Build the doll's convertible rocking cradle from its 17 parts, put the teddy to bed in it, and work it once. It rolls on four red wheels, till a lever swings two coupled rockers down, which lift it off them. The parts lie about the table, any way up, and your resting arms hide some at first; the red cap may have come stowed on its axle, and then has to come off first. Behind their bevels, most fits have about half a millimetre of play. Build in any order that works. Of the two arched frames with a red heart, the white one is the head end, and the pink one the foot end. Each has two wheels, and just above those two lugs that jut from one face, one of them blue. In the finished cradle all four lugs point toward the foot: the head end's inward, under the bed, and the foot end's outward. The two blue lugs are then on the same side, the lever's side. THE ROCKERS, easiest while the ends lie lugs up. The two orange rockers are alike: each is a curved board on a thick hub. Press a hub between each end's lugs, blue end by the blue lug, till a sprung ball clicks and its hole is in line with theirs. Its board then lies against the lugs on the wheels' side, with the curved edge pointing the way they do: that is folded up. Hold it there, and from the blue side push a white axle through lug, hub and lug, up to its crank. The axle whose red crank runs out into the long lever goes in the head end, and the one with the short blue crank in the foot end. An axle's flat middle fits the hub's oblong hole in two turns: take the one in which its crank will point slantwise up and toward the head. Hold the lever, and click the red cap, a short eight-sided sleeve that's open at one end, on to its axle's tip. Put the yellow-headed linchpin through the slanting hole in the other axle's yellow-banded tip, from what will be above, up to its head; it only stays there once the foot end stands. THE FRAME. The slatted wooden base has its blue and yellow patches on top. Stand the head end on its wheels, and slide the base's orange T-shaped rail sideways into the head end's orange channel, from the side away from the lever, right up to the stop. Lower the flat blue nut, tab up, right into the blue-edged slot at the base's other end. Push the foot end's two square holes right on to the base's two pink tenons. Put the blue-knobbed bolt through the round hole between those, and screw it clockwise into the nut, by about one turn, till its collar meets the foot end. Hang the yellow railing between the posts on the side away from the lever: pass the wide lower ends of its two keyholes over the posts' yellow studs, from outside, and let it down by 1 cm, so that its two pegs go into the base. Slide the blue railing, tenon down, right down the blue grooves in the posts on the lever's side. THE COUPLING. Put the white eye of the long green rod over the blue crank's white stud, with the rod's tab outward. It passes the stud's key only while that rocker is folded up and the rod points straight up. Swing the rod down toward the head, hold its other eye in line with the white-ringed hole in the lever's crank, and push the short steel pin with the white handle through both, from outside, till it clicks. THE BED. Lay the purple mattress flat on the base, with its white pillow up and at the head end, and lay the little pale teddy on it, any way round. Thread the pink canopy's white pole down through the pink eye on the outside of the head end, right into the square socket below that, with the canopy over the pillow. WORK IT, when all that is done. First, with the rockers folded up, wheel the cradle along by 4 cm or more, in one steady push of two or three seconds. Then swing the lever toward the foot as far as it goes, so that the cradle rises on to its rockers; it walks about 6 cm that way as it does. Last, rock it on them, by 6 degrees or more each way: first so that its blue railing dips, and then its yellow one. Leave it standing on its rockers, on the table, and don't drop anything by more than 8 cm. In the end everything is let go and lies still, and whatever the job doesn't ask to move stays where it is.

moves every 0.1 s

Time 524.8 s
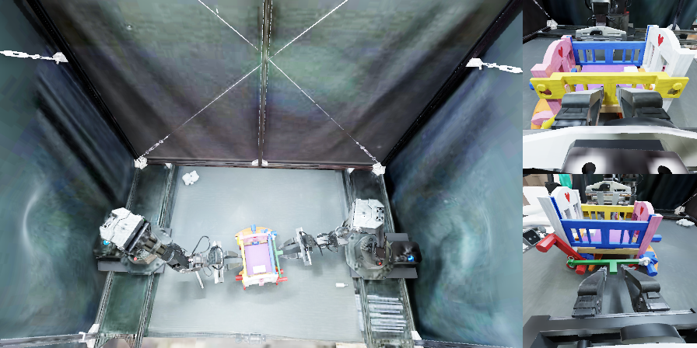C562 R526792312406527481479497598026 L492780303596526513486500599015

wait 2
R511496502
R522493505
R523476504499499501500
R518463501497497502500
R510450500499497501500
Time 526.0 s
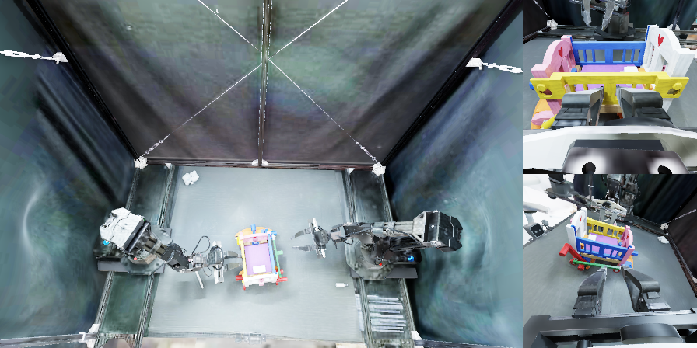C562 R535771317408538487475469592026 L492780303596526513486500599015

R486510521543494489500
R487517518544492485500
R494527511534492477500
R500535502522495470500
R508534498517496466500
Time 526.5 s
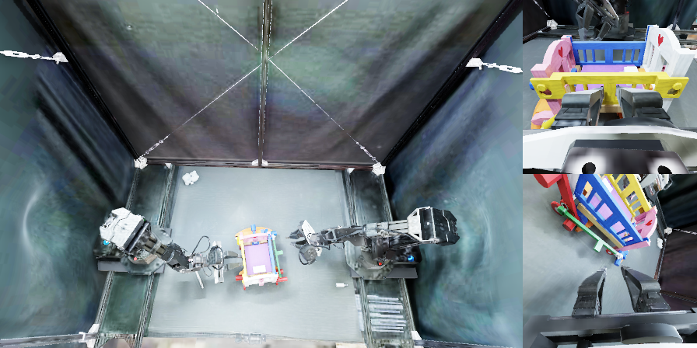C562 R535784322428569504446440559026 L492780303596526513486500599015

R513530496517496465500
R516523492520486467500
R516516489522475469500
R518511484519467471500
R519508479515463471500
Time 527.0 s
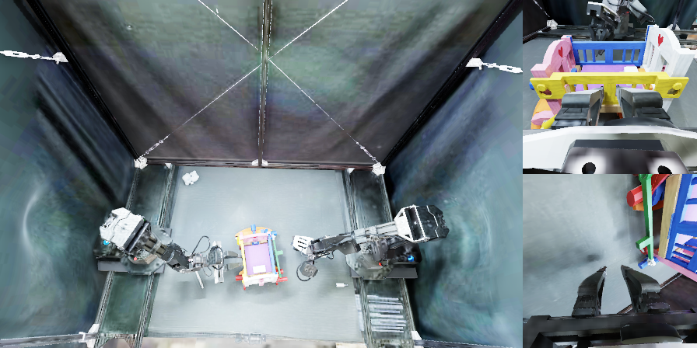C562 R545794318466593514408464514026 L492780303596526513486500599015

R521505474510461471500
R523504471506460471500
R525501468501459472500
R527499466498458473500
R528495464494457473500
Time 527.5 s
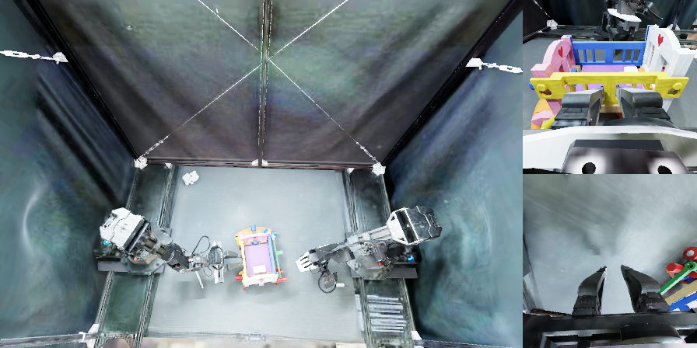C562 R558796306502600509414507449026 L492780303596526513486500599015

R529492462492457474500
R531489461488458475500
R532487461485458475500
R532483461482458475500
R532480461479459476500
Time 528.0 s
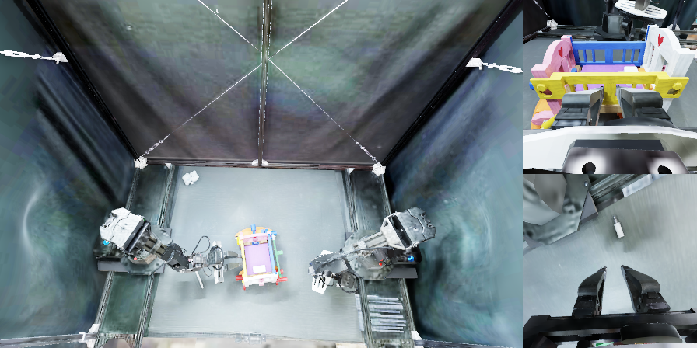C562 R572793292534594503466515407026 L492780303596526513486500599015

R527487469482469482500
R522495478487479487500
R513502487493490493500
R508506493497496497500
R505505497
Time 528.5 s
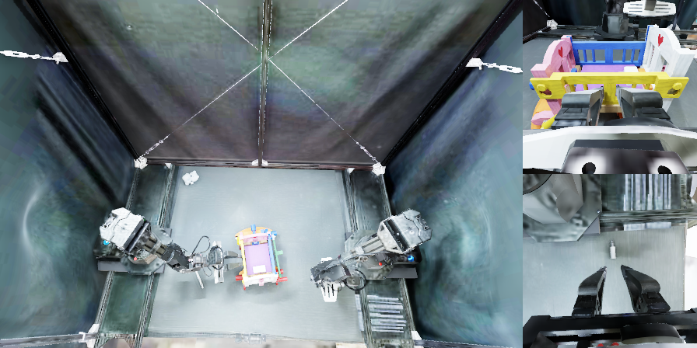C562 R581791283549587499498501400026 L492780303596526513486500599015

R503502499
hold
hold
hold
hold
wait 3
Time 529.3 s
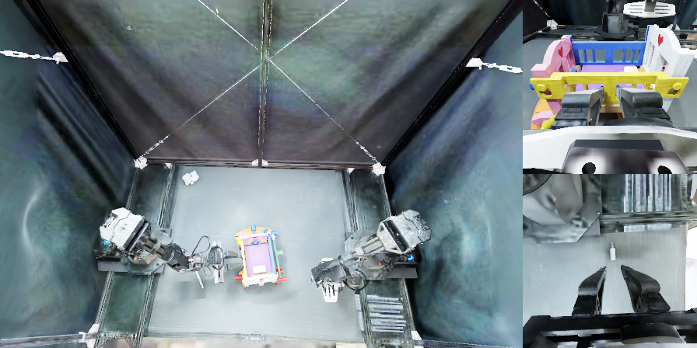C562 R582792283550587500498501400026 L492780303596526513486500599015

hold
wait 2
R502505499
R505511499500499500500
R507516499500498500500
R510517500
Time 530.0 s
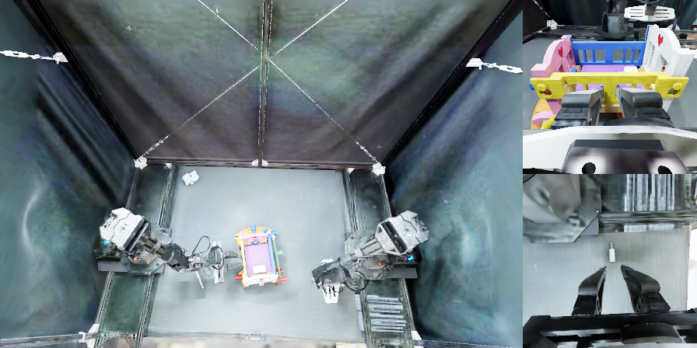C562 R583795283550587500500500400026 L492780303596526513486500599015

R508511500
R505506501
R503503502
R503502502
R503502502
R503502502
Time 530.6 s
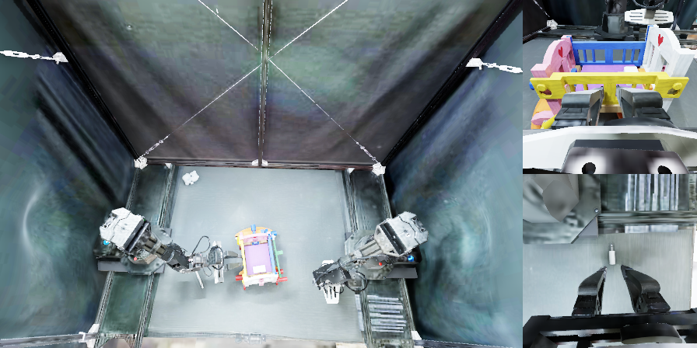C562 R584797283550587500500500400026 L492780303596526513486500599015

R502501501
hold
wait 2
R502502500
R503504501
R503505500
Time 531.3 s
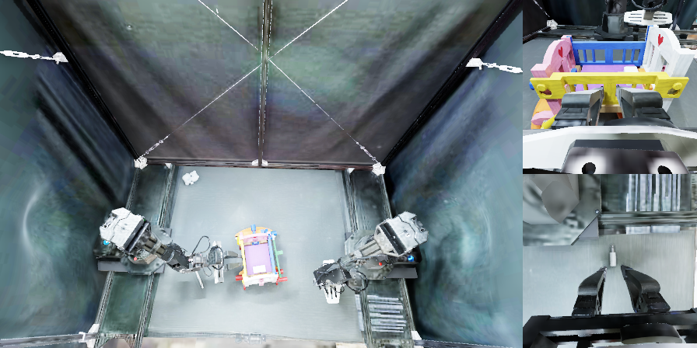C562 R585798283550587500500501400026 L492780303596526513486500599015

R503505500
R503505500
R503504500
R503504499
R503504499
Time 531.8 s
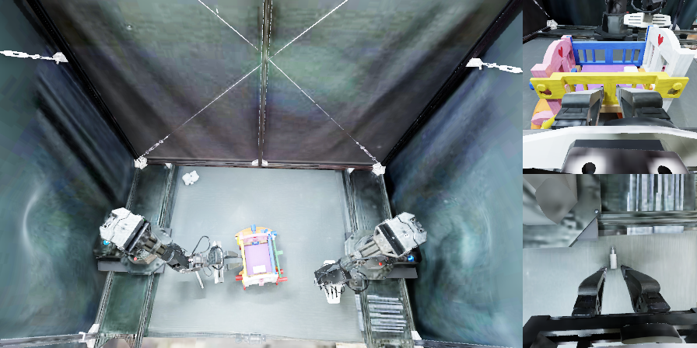C562 R586800283550587500500501400026 L492780303596526513486500599015

R502504500
R502504500500499500500
R503504500
R503504499
R503505500
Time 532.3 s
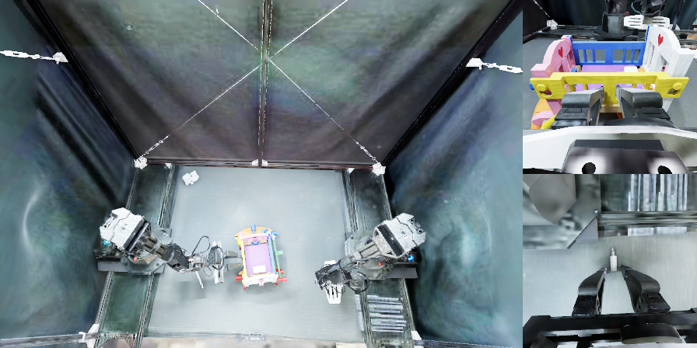C562 R587801283550587501500501400026 L492780303596526513486500599015

R503504500
R502502500
hold
hold
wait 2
R501501500500499500473
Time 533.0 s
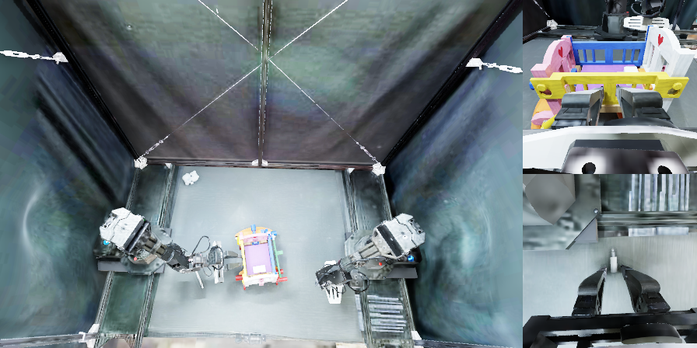C562 R588802283550587501500501400020 L492780303596526513486500599015

R501501500500499499473
R500500500500499500486
R500500500500500500488
R499500500500500500488
R499500500500500500488
R499489500
R499478500
